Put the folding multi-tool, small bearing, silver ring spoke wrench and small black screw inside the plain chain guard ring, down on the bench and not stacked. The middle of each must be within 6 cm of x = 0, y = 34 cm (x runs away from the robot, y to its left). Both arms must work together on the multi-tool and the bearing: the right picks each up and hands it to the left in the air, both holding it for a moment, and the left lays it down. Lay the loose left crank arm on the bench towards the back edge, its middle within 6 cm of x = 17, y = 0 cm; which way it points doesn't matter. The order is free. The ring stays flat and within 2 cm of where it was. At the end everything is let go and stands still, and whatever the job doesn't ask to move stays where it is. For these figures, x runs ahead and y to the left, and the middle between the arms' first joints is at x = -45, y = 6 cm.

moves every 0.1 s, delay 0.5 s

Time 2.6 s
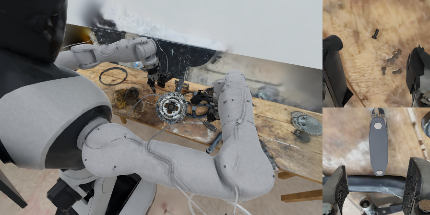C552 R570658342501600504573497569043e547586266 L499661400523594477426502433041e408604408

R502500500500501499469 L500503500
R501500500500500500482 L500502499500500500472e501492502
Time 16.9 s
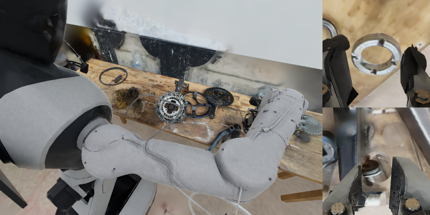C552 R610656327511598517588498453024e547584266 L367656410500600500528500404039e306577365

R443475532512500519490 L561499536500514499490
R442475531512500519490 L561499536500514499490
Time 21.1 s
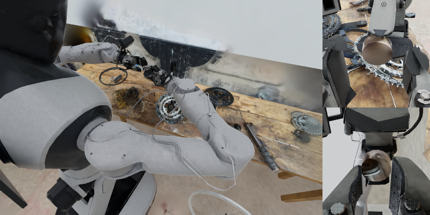C552 R484614398430502571501600498024e548595280 L483614397583499445445501417043e355606413

L500501500500500500475e500493502
L500500499500500500475
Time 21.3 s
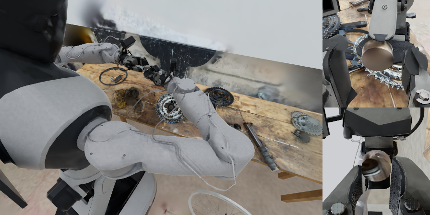C552 R484614398430502571501600498024e548595280 L484614396584500445445500416040e356606413

hold
hold
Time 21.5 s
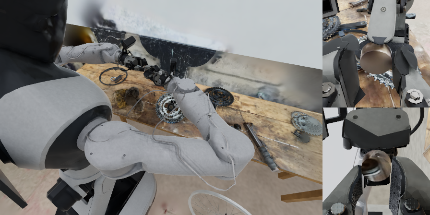C552 R484614398430502571501600498024e548595280 L484614396583499445445500417025e356606414

hold
R500499500500500500522
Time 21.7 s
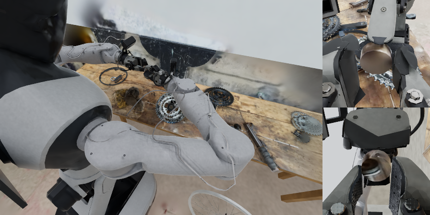C552 R484615398430502571501600498024e548595280 L484614396584499445445500416025e356605414

R500499500500500500522
R517500488499500498518 L483504513503497509490
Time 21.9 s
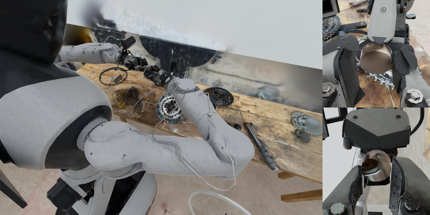C552 R484615398430502571501600498024e548595280 L484614396584499445445500416025e356604414

R534501477498501497500 L465507527506494518490
R550506470493505490500 L453513540510492523490
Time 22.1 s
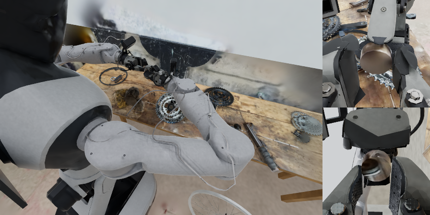C552 R484615398430502571501600498024e548595280 L484614396584499445445500416025e356604414

R555511465488507483500 L451519543511492526490
R557508463487508479507 L451524547511491528490
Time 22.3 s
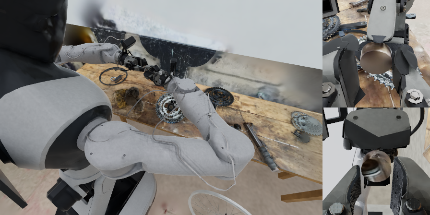C552 R484615398430502571501600498034e548595279 L484615396584499445445500416025e356604414

R557508463486508478507 L452526547511491528490
R556506463486508478507 L453527548511490528490
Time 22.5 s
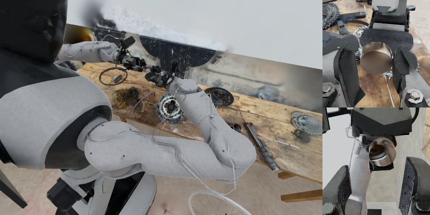C552 R488615395429504570502600497044e548594275 L480616399585509447448497415025e352600413

R556506463486508477500 L454527548511490528490
R555507463486507477506 L454527548511490528490e502498501
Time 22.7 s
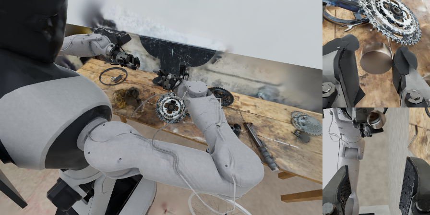C552 R498618388433516572511599489045e547592266 L470620407584528454453494412025e344594412

R555508464486507478500 L454527548510490527490e506502504
R555514464486508478500 L457526544509491526490
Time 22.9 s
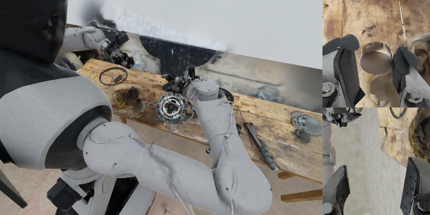C552 R510621379440535572526594476049e544591257 L460626416578549462460491409025e340589410

R554519464486508478500 L457527543509491526490
R550525465485508478500 L468519533507493519490
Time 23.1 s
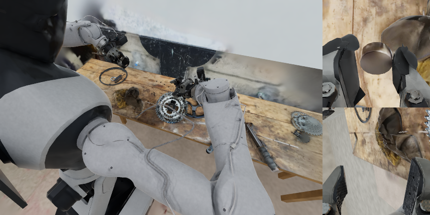C552 R522624371452553570540584464053e542591250 L450633426568568471469491405025e339586409

R547529466484508478500 L477514523505495513490
R545533467484507479500 L489506512502498506490
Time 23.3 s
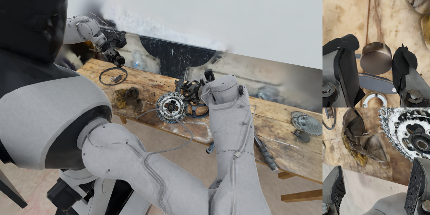C552 R533627363465568564551571452056e540591246 L439639436553583482478493403025e339585410

R544537466484507479500 L498502503
R541538467486506483500
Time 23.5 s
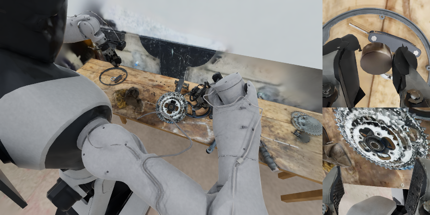C552 R545631355481580558559556442058e538591244 L430645445536593491485497401025e342585411

R538538468489504487500 Le500491500
R530530475494503493500 Le500490500
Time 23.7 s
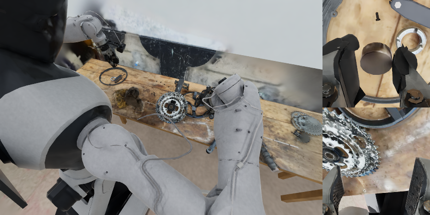C552 R556636347499587548563538433058e538592243 L424649452524597497490500401025e344585412

R520523482497502498500 L499499502
R511512491
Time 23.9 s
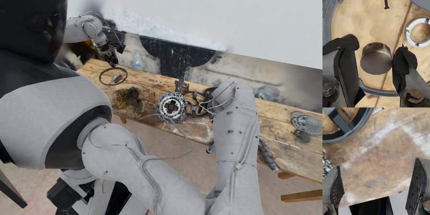C552 R567643340516591537564519426058e537592242 L422650453521598498491500400025e345585413

R504505495
R502501498
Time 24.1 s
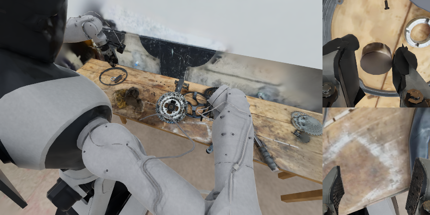C552 R575650333529591528563504423058e537593241 L422650453521598498491500400025e345584413

R502500499
R502500499
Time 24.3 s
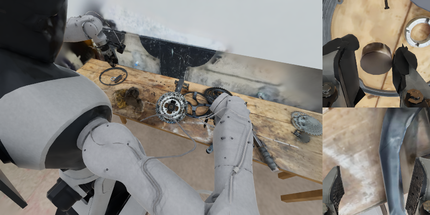C552 R581656329533591525562499422058e536593240 L422650453521598498491500400025e345583413

hold
hold
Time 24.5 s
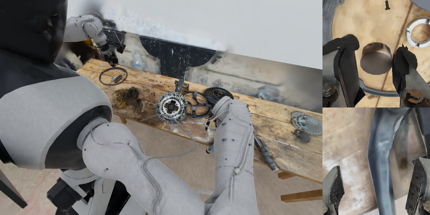C552 R582658328533591524562498421058e536593240 L422650453521598498491500400025e345583413

hold
hold
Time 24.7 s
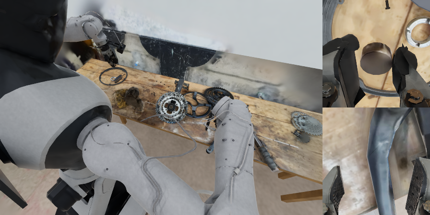C552 R582658328533591524562498421058e536593240 L422650453521598498491500400025e345583413

hold
R497513498493500503482 L499515500501500507490
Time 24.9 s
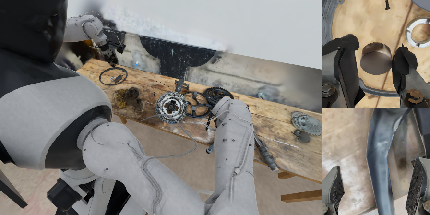C552 R582658327533591524562498421058e536593240 L422650453521598498491500400025e345582413

R493525497486499506482 L499531499502500515490
R494526499490499505489 L500538496501500515490
R498522500496500502500 L500537497500500512490
R499515499 L498528499500500507490
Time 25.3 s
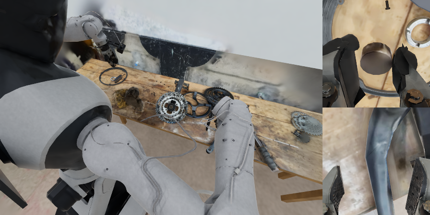C552 R583658327533591524561498421058e536593240 L422650453521598498491500400025e345582413

R498509500 L498520499e508497502
R499503500500500500460 L498511500e503492501
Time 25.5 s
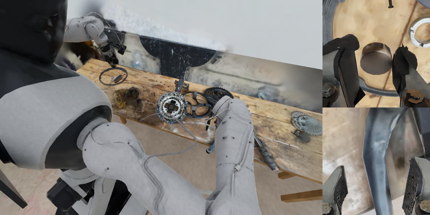C552 R582661327531594517561495421047e537593243 L422653454514599500491501400025e348583414

R500501500500500500460 L498505501
R499501500500500500472 L500501501500500500514
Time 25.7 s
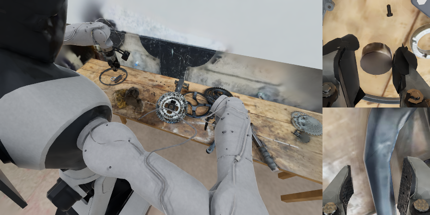C552 R581666327528595512562492422041e540592246 L422661453505600501491501400025e353585416

R499501500500500500472 L499500501500500500508
R499485500500500500472 L499481499500498498509
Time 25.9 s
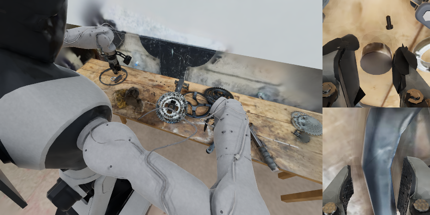C552 R581668326528595511562491422040e540592247 L422666453501600501490501400025e356586417

R499470500 L500462498500497496500
R502465504 L502454496503489485526e463482486
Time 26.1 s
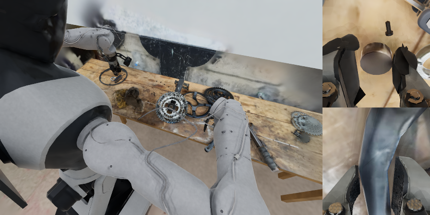C552 R581669326528595512562491422028e540592247 L422668453501600500490501400025e357584417

R502470504 L503456490504482475525e443489475
R501483503 L497460487503481473536
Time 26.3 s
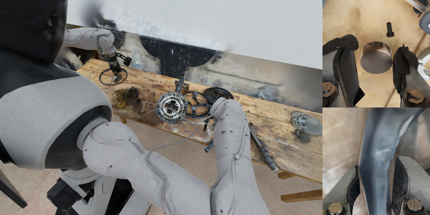C552 R581669326528595512562491422028e540592247 L422668453501600500490501400030e357584417

R501492503 L499462486503483474523
R500497502 L499472489502487481522
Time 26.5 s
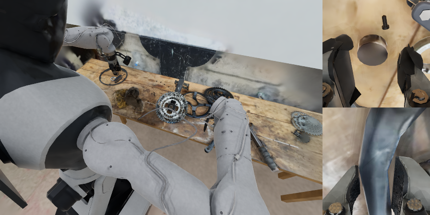C552 R580666325527596510562491422028e540592247 L422663452502600500492500400034e354582416

R500497502 L499481492502491487511
R501497502 L500491496501496494506
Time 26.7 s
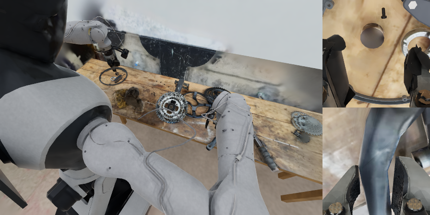C552 R580660326527596510562491422028e540592246 L424654451516599503503502400051e347580413

R501497502 L499497498
R500498501
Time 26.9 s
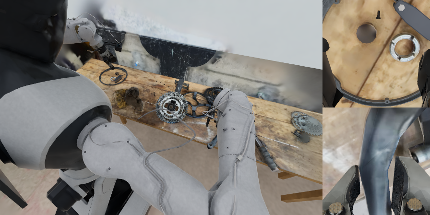C552 R581657326528595511562491422028e540592246 L424646448535593508517502402073e335579407

hold
hold
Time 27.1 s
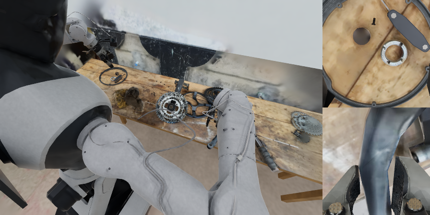C552 R581657326528595511562491422028e540592246 L424641447546588513526501403086e328580401

hold
hold
